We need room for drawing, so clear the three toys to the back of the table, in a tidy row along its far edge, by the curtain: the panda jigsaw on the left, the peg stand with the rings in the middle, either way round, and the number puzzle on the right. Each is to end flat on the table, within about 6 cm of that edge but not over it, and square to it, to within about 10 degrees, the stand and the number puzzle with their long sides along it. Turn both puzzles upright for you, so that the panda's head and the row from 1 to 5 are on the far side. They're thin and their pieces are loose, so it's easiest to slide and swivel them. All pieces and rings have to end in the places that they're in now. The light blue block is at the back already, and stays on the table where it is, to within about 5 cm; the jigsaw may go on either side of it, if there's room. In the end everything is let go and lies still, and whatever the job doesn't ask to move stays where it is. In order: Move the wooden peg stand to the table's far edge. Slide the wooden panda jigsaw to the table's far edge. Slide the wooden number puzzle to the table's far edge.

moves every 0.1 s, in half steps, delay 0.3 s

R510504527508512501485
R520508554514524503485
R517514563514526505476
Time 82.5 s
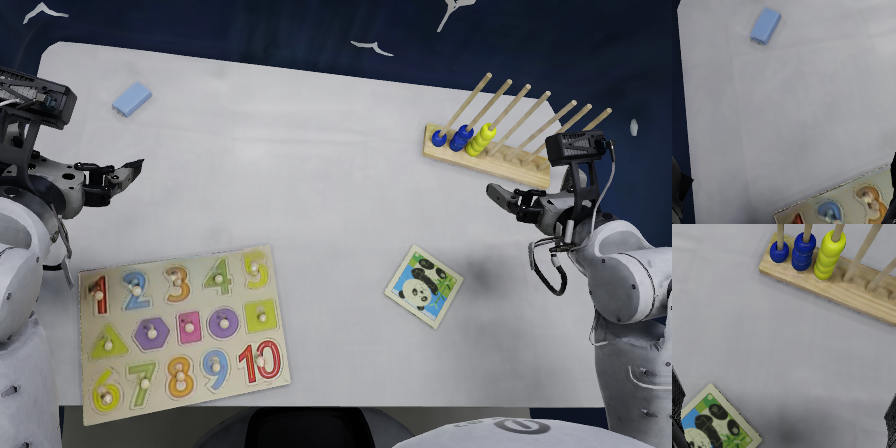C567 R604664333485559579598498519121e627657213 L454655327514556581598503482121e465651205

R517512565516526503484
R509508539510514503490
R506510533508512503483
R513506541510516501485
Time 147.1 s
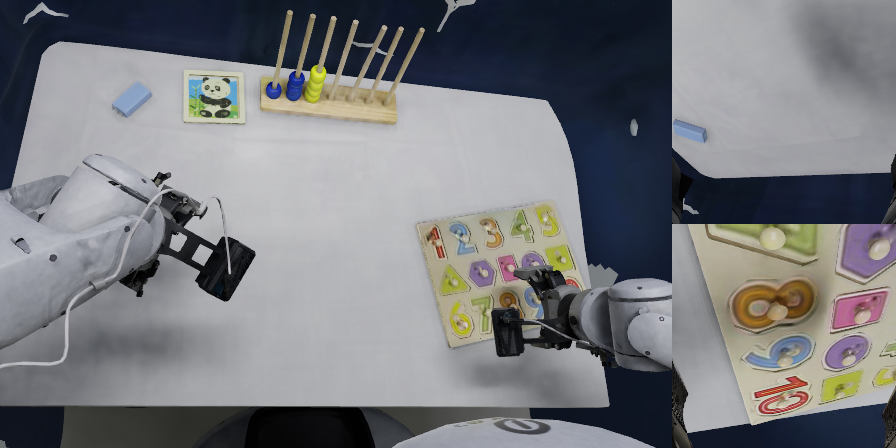C567 R622702293494596529481470594118e679600235 L477680303512597522457525413121e422583236

hold
hold
R504528504500498500500
R505552508500494500500
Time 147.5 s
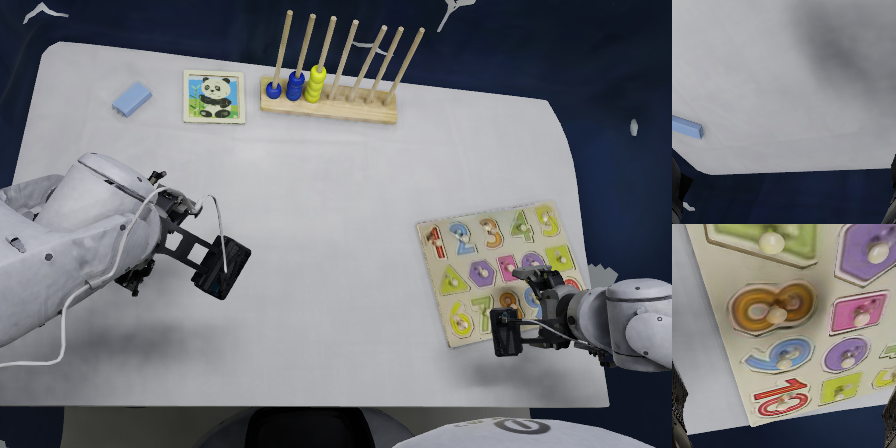C567 R622702293494596529481470594118e679600236 L476679303511597522457525413121e422583236

R504546502
R502526498
R495510518
R491504535
R488498555502504500500
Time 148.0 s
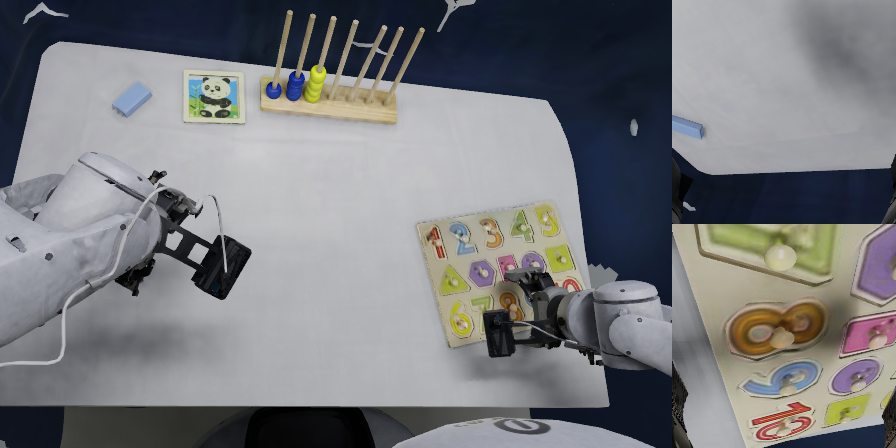C567 R622710294493596529479470593118e677603239 L476679303511597522457525413121e422583236

R487496563502506500500
R485496567502506500500
R487496569502508500500
R489496569502508500500
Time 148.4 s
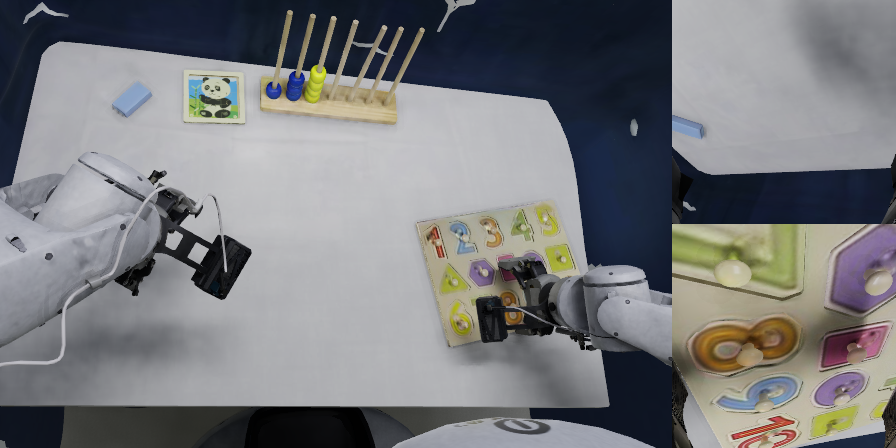C567 R621711301494596528480471594118e675606243 L476679303511597522457525413121e422583236

R491496569502506500500
R491496569502506500500
R491494568502506500500e474522528
R491494568502508500500e472524528
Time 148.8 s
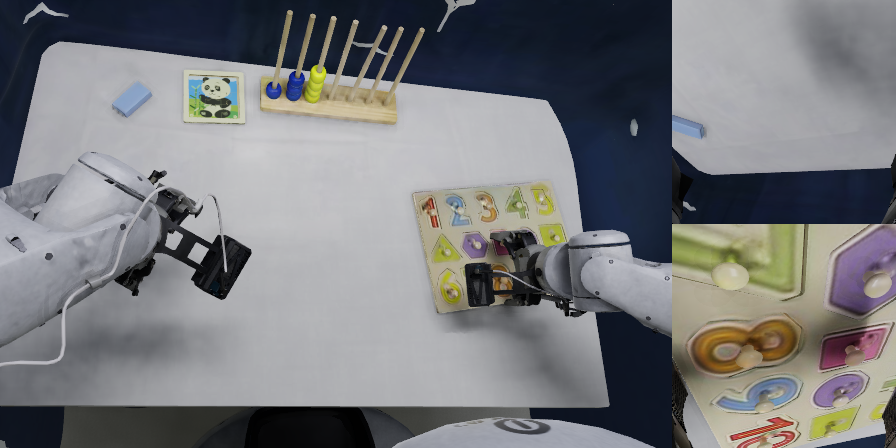C567 R618711315495596528486471595118e670610251 L476679303511597522457525413121e422583236

R491498566502508500500
R491500564500506500500
R493496566502508500500
R495494570502508500500
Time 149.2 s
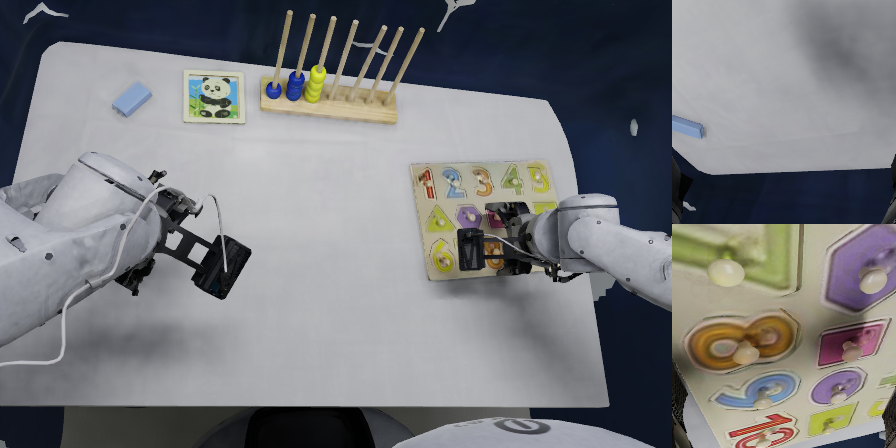C567 R617711326497596529490471595118e665613257 L476679303511597522457525413121e422583236

R495496568502508500500
R497496568502508500500
R497496566500506502500
R499494568500508502500
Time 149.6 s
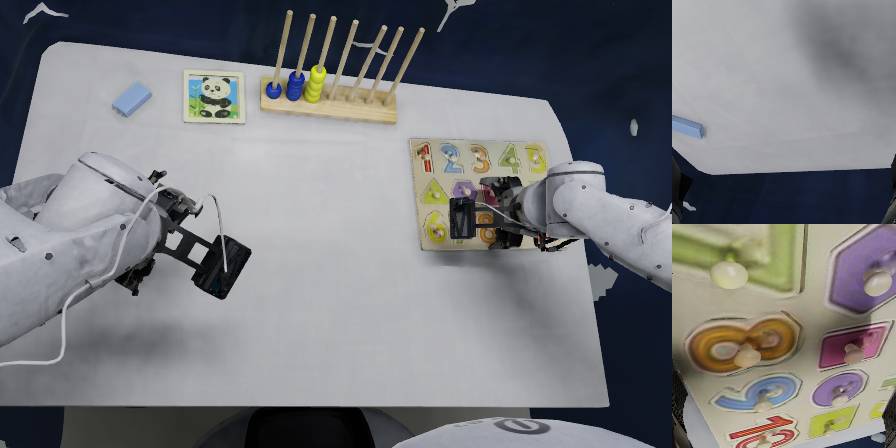C567 R615711338498596529494471595118e658615264 L476679303511597522457525413121e422583236

R501494568502508500500
R498494556502506500500
R499494540
R499492516
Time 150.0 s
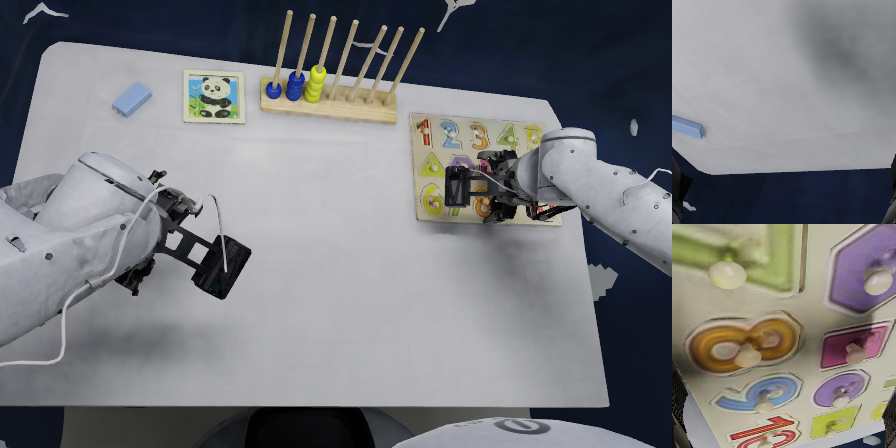C567 R615711351499596529499471596118e649617271 L476679303511597522457525413121e422583236

R500488498
R500462476
R499438464
R498452480
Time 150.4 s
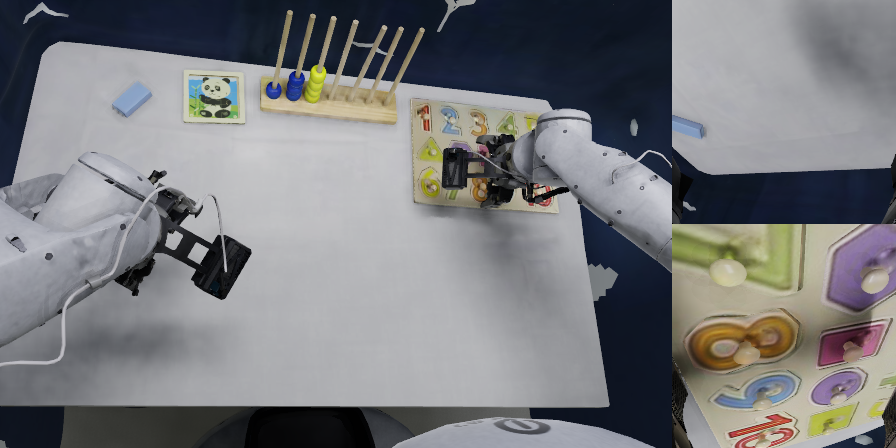C567 R615711357500596529501471596118e645616274 L476679303511597522457525413121e422583236

R494480498
R498496500
hold
hold
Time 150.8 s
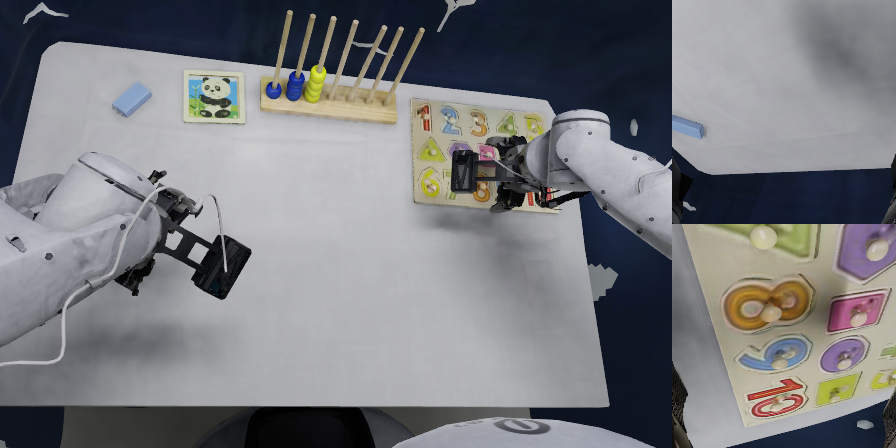C567 R615703352500596529501471596118e652614270 L476679303511597522457525413121e422583236

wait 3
R512490475496502500500
R526482450490502499500
R530482446488500499500
R528482446488498501500
R529480440488498501500
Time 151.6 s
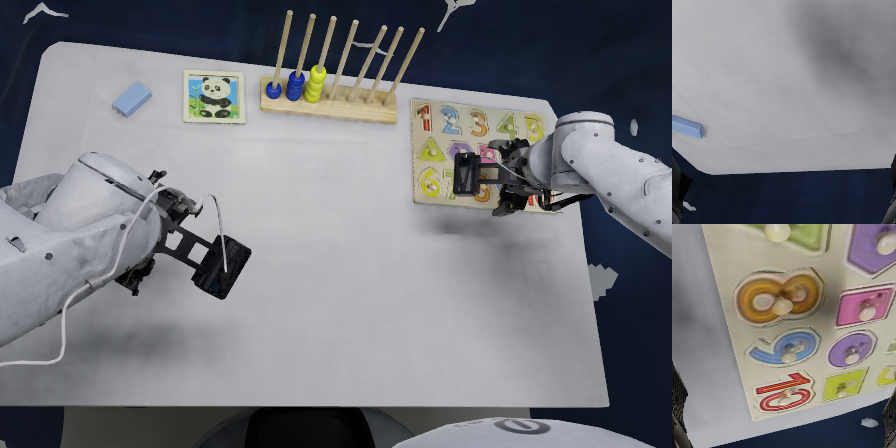C567 R616702348500596527502473596118e654613269 L476679303511597522457525413121e422583236

R530482444490500499500
R528480444488500499500
R531478440488500501500
R530480446490500501500
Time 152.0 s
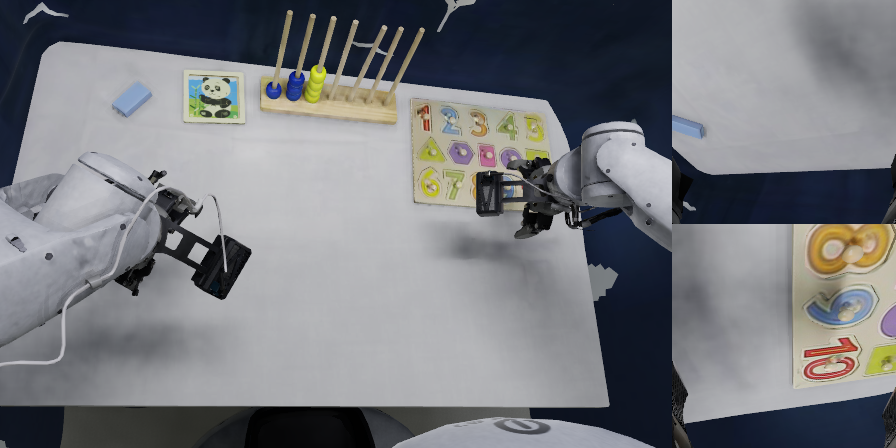C567 R622698336500598518502482598118e662609263 L476679303511597522457525413121e422583236

R530476446488500499500
R526470446488498499500
R526470454492498499500
R516482473
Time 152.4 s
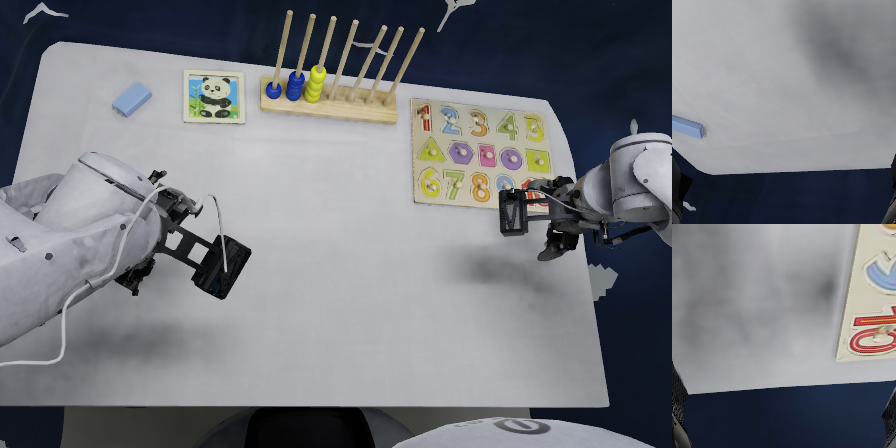C567 R628694325500600510502490599118e668605256 L476679303511597522457525413121e422583236

R514458471494500500500
R519430459490500501500e522460472
R516448479
R508482499
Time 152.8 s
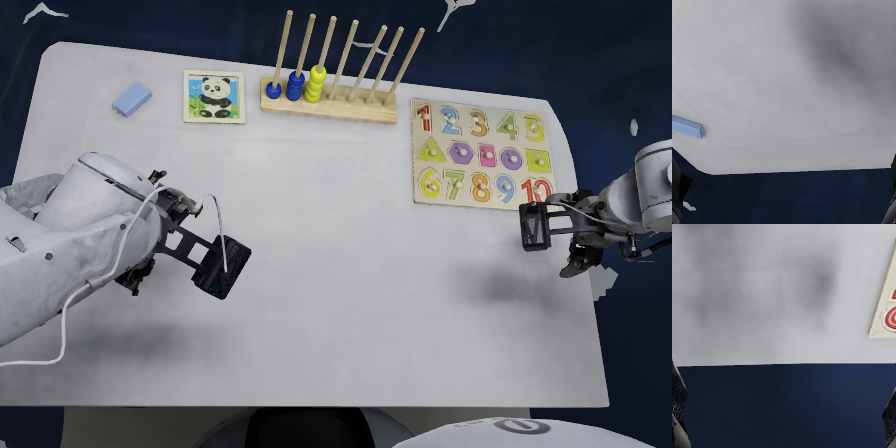C567 R632688316500600504502496600118e672602251 L476679303511597522457525413121e422583236

hold
hold
hold
hold
